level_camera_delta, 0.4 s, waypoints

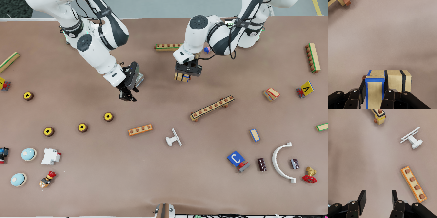R -158 872 398, 38 91 -17, -18 -11 -98, 48. L 106 935 547, -5 100 -7, -97 -3 23, 31. Camera 1038, -2 94 35, 100 2 0

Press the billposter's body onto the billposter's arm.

R500500500500500500499 L508500504497521492469
